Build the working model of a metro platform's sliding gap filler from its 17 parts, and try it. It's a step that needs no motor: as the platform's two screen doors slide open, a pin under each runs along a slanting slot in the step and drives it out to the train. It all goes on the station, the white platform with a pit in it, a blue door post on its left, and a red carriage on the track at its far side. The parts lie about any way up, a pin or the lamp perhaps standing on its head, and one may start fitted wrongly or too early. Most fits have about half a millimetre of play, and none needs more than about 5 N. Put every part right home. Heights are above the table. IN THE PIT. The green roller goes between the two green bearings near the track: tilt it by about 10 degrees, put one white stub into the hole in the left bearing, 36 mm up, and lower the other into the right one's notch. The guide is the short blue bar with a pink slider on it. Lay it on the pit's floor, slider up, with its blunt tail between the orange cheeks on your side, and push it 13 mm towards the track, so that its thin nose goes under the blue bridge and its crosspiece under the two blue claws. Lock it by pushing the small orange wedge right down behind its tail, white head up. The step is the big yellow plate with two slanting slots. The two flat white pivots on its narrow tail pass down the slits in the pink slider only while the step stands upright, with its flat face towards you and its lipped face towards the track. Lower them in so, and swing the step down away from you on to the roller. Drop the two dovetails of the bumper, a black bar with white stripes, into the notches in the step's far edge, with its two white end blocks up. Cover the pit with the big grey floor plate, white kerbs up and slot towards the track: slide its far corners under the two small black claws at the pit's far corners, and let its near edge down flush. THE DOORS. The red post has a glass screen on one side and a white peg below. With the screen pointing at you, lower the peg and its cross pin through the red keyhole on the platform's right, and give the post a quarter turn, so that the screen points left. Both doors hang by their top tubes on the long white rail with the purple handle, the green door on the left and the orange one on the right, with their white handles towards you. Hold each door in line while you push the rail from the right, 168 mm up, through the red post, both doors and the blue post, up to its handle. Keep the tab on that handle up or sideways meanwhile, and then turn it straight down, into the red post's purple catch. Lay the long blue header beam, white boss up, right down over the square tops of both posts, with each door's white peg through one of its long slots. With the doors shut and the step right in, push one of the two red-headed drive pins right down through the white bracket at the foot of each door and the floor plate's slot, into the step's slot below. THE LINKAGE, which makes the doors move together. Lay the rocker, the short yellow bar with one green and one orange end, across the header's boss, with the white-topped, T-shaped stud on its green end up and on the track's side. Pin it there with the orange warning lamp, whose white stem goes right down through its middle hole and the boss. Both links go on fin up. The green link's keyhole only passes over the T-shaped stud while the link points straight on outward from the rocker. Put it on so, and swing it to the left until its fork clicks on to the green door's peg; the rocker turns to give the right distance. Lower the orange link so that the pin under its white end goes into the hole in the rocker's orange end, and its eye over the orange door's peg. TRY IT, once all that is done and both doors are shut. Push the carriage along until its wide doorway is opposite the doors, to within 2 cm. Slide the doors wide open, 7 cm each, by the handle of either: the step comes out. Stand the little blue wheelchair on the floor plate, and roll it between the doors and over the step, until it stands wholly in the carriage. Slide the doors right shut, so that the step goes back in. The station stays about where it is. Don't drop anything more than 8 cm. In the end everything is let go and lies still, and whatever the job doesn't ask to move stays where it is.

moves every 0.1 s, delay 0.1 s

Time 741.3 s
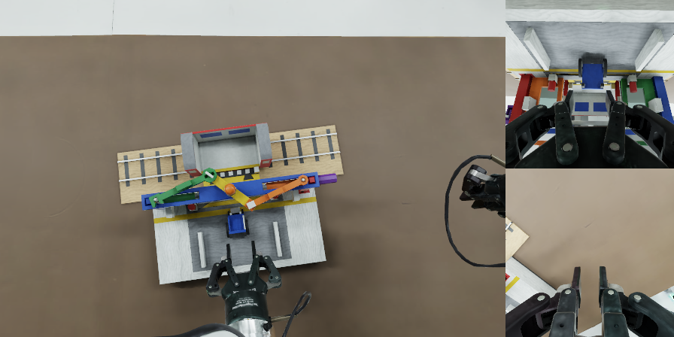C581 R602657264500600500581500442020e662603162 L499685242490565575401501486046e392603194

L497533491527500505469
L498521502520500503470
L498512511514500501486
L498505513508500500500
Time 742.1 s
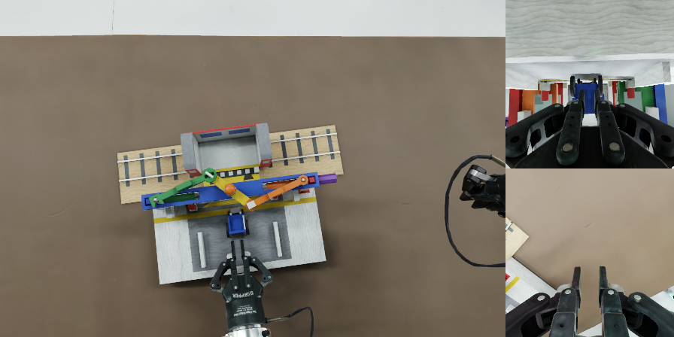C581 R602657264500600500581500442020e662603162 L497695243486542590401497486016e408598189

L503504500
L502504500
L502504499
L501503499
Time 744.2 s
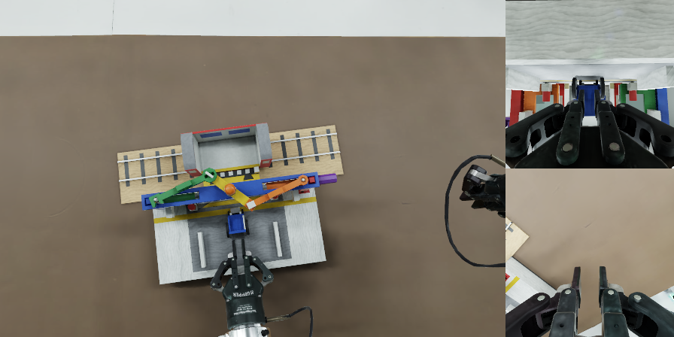C581 R602657264500600500581500442020e662603162 L497696243487542590401499486016e408598190

L499500514
L500499515
L500498515
L500498520
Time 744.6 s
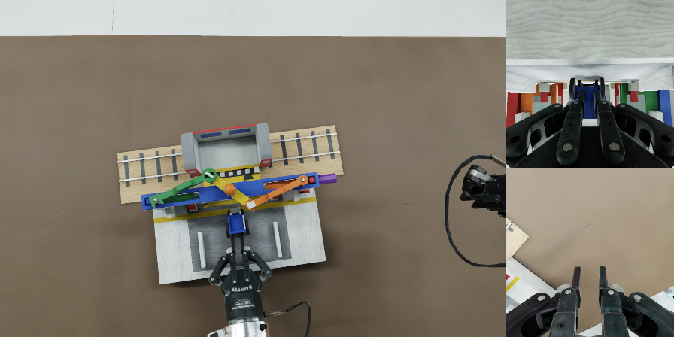C581 R602657264500600500581500442020e662603162 L497697246487541590401499487016e408598190

L499498525
L498498529
L498499531
L498499531
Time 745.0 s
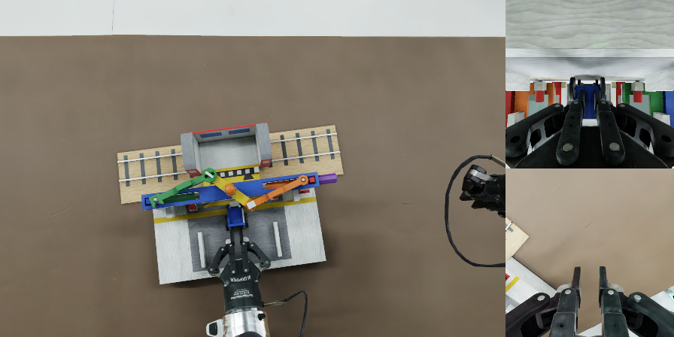C581 R602657264500600500581500442020e662603162 L496697252487541591401500486016e407599191

L499499531
L499499530
L499499530e493506507
L499500529e494506507
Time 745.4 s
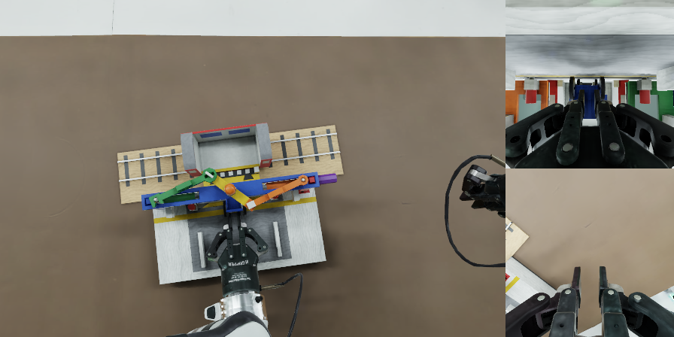C581 R602657264500600500581500442020e662603162 L495696259487540591401500486016e405599191

L500500528
L500500526
L500500525
L501501523
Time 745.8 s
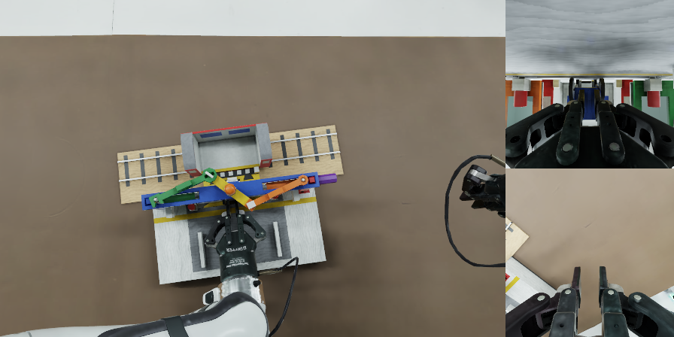C581 R602657264500600500581500442020e662603162 L493697266487541590401500486016e405600193

L501502522
L502502517
L503501512
L504500509
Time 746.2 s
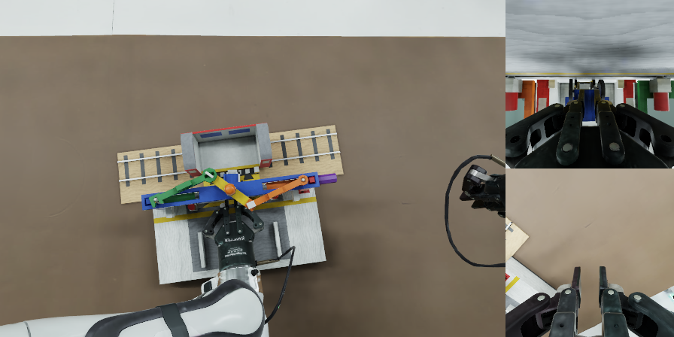C581 R602657264500600500581500442020e662603162 L493698270487541590401500486016e404601194

L505499507
L505498506
L504498506
L504499505
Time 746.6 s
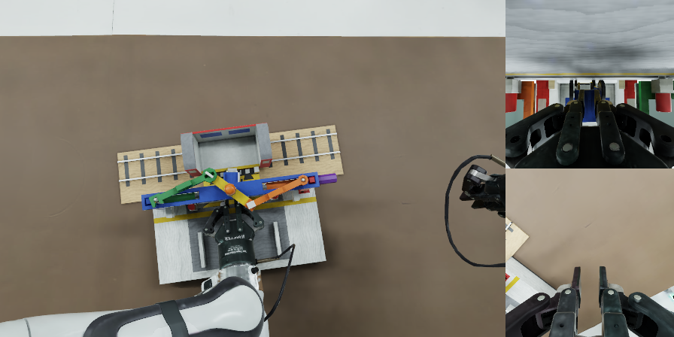C581 R602657264500600500581500442020e662603162 L493698271487541590401499486016e404602194

L503500504
L502501501
hold
hold
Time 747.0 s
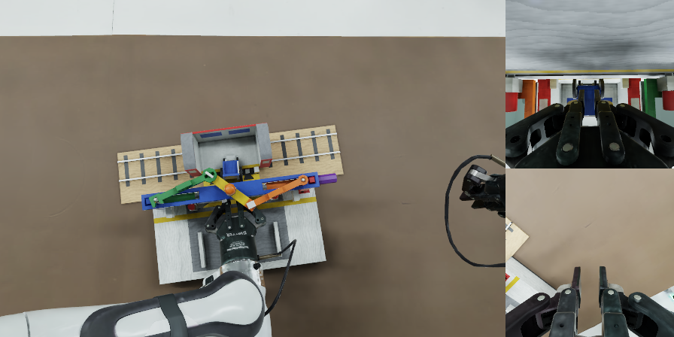C581 R602657264500600500581500442020e662603162 L494698272487543589401499486016e403603195

hold
L499498499
L499498499
L499498499
L499498499
L499498499
L499498499
L498498505
L497499511
L496499516
L496499520
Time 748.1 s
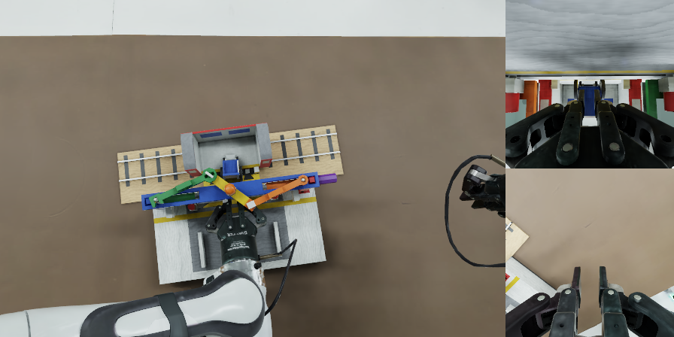C581 R602657264500600500581500442020e662603162 L494698273487543589401499486016e403603196

L497500519
L498502517
L499503516
L500503515
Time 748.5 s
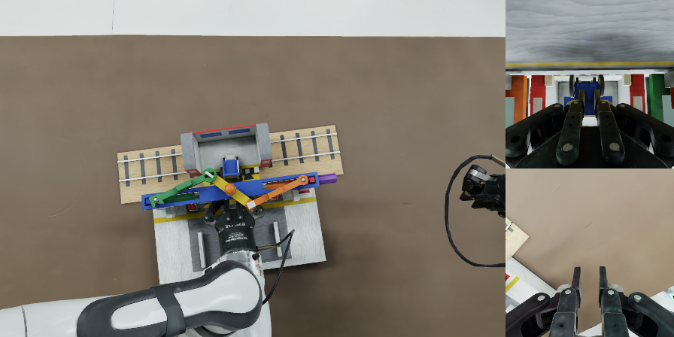C581 R602657264500600500581500442020e662603162 L492697277486542590401498485016e403603196

L500503516
L500504517
L500505518
L500506518
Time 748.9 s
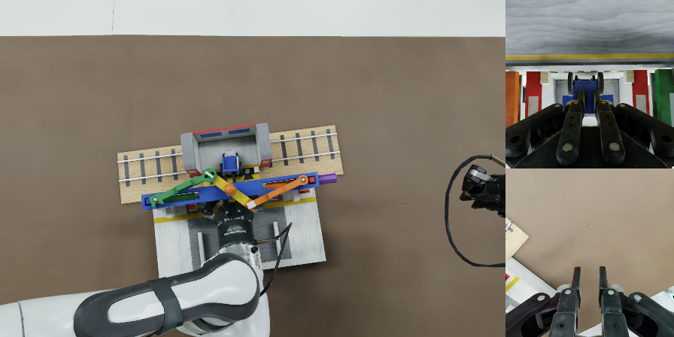C581 R602657264500600500581500442020e662603162 L492696280486541590401498485016e402604196

L501506516
L502506514
L502506513
L502506512
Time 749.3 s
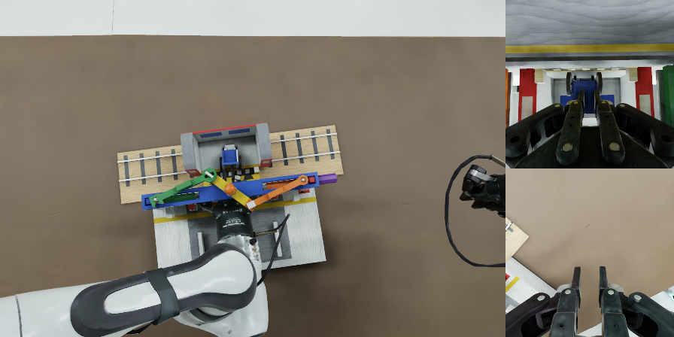C581 R602657264500600500581500442020e662603162 L491696284486542590401498485016e402605197

L502506512
L502506512
L503505510
L503505508e501504504
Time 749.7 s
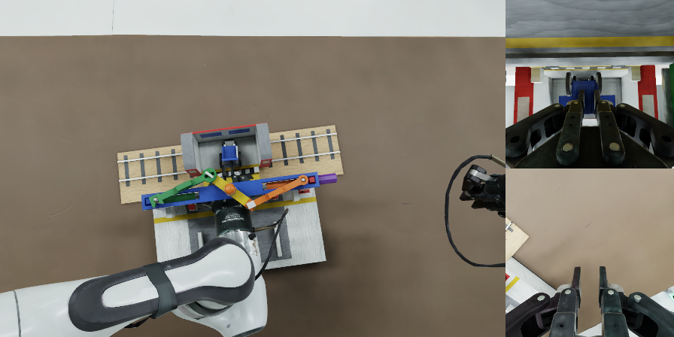C581 R602657264500600500581500442020e662603162 L491696286486542590401498485016e402605198

L504505506
L503505505
L503504504
L503504503
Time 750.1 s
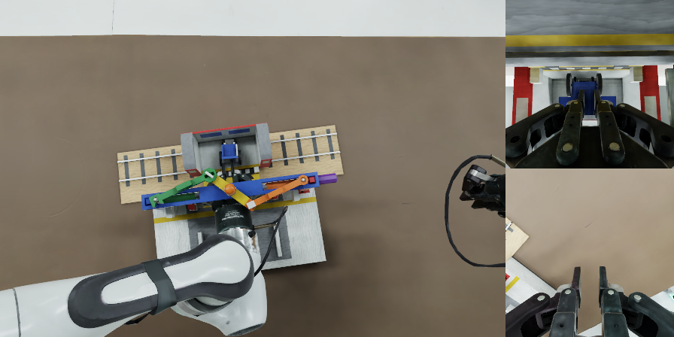C581 R602657264500600500581500442020e662603162 L491697287486542590401499486016e402606198

L503503503
L502503503
L501502502
hold
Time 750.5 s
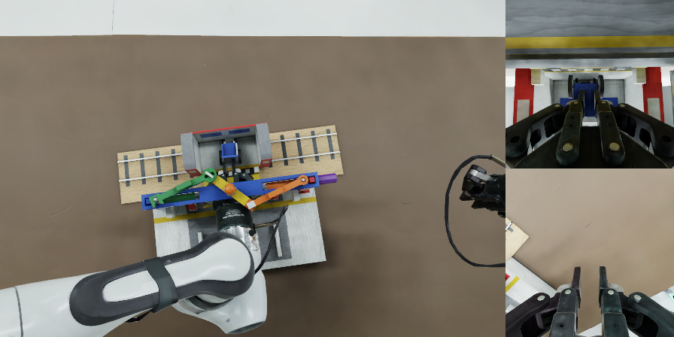C581 R602657264500600500581500442020e662603162 L491697288487542590401499486016e402606199

hold
hold
hold
hold
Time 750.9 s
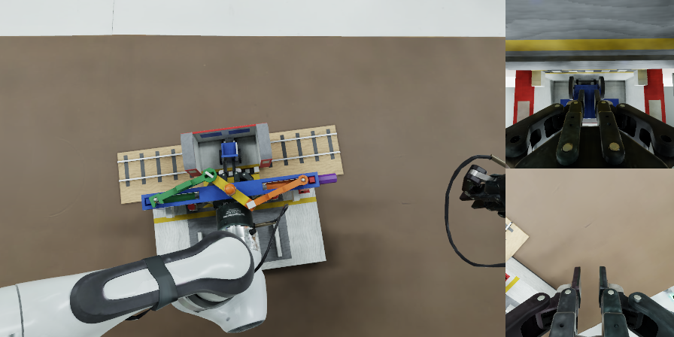C581 R602657264500600500581500442020e662603162 L492698288487543589401499486016e402606199

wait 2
L501499494
L501499488
L503499478
L503500468
L502500451
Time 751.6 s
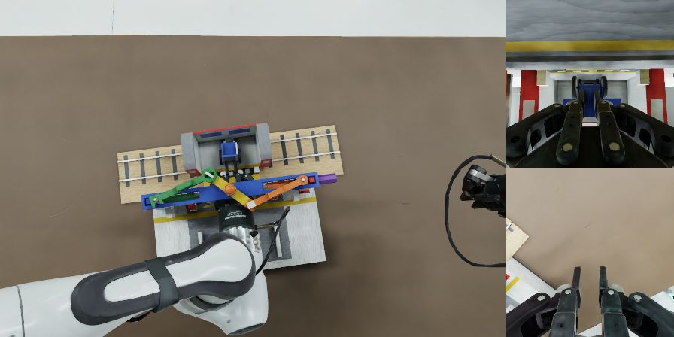C581 R602657264500600500581500442020e662603162 L493698286488543590401499488016e402606199

L500500438
L498497429501497500500
L495494425502496500500e517467463
L487490436503496501500e514464459
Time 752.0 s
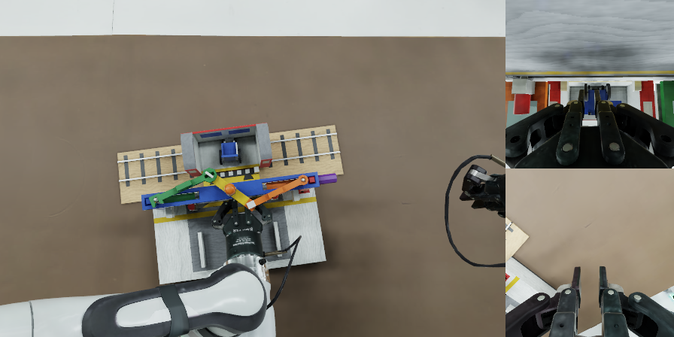C581 R602657264500600500581500442020e662603162 L498699271490546588401500489016e403605197

L479487449504496502500
L464480464504496502500
L450477474503496502500
L438475480501496502510
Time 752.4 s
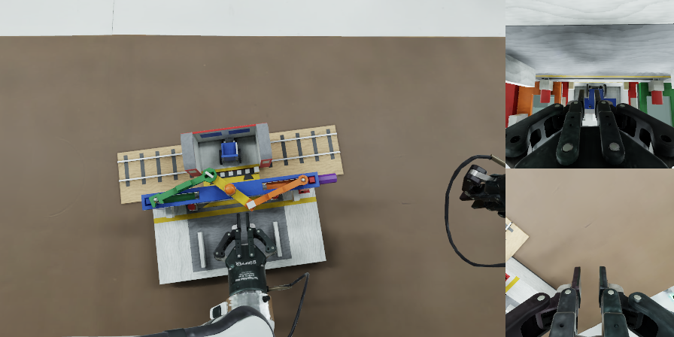C581 R602657264500600500581500442020e662603162 L499695257491546588401501489016e403599191

L432479481499497503510
L429482480497497504509
L430485478496498503500
L436487475494498502500
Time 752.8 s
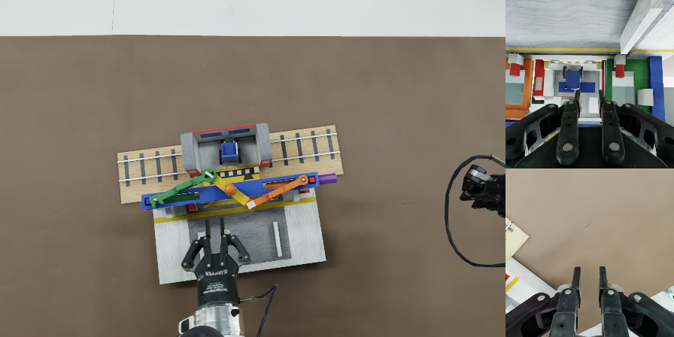C581 R602657264500600500581500442020e662603162 L483684254489544589401501487026e387594180

L440489474493499501500
L449496480493499500500
L457503486493499500500
L469514495494499501500
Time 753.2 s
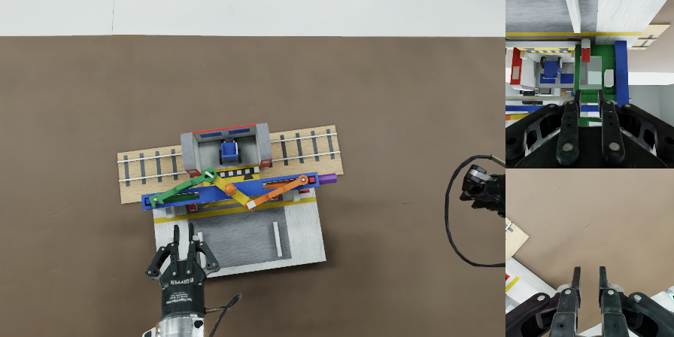C581 R602657264500600500581500442020e662603162 L468677251489547587401501487025e368599173

L479520501496499502500
L487519500498499502500
L492518497
L495515494
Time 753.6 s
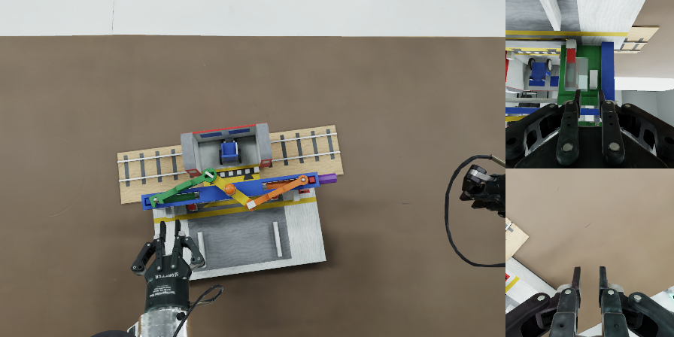C581 R602657264500600500581500442020e662603162 L464678253488550586401501486025e361603173

L497513493
L497513493
L497513493
L497512493
L498509495
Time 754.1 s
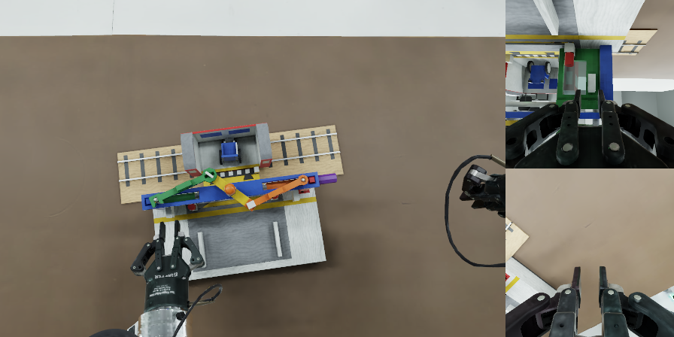C581 R602657264500600500581500442020e662603162 L463680252488551585401501486025e361603173

L499505498
hold
hold
L500499502
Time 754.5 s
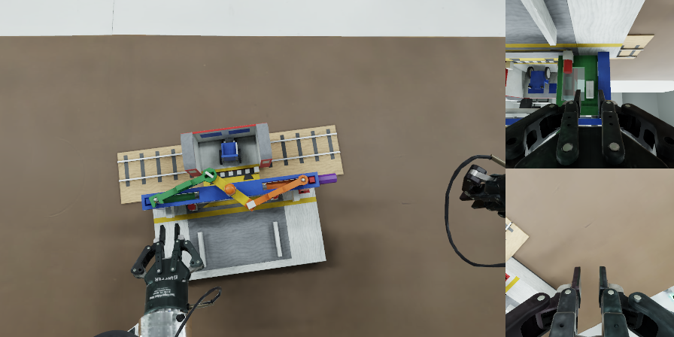C581 R602657264500600500581500442020e662603162 L463682251488551585401500486025e361603173

hold
L500499501
L501498501
L501498501
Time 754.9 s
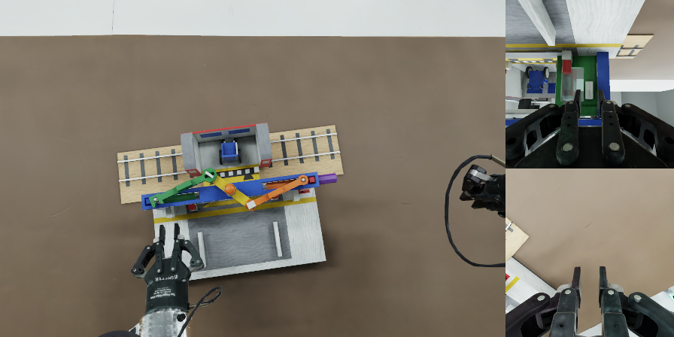C581 R602657264500600500581500442020e662603162 L463682251487550586401499486025e362602173

L501497501
L501497501
L501497501
L501498501
hold
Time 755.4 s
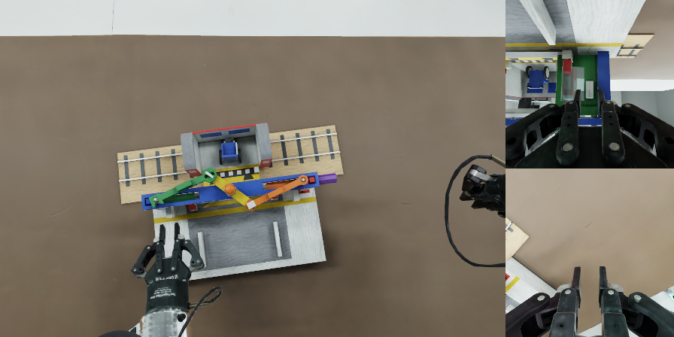C581 R602657264500600500581500442020e662603162 L463682251487550586401499486025e362602173

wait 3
L499504506
L498507513
L498510517
L497512518
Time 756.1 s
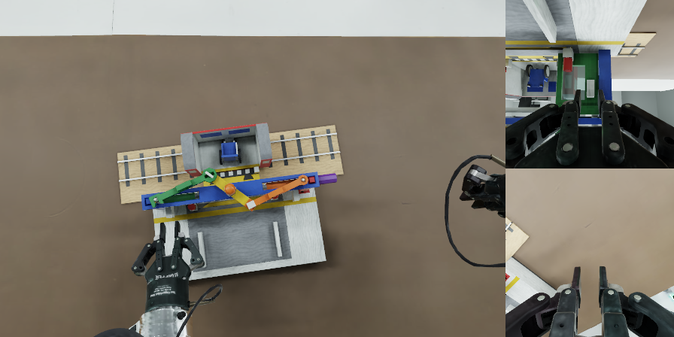C581 R602657264500600500581500442020e662603162 L463682253488550586401500486025e362602173

L498511516
L499510514
L500507510
L501505506
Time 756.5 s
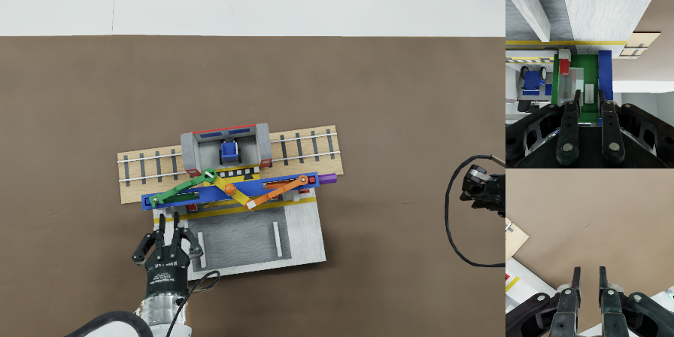C581 R602657264500600500581500442020e662603162 L462684257488551585401500486025e363602174

L503504504
L506503503
L508504503
L509504503
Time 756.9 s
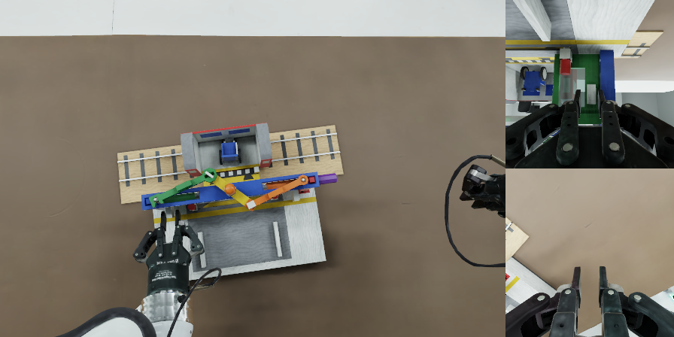C581 R602657264500600500581500442020e662603162 L463685258488550586401500486025e364602175

L511504503
L514504503
L515504503
L516504503
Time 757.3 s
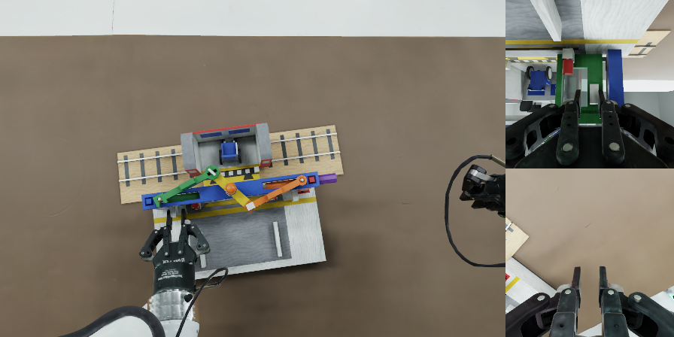C581 R602657264500600500581500442020e662603162 L467685259489550586401500487025e368601177

L511504502
L506505501
L501505500
L499505499
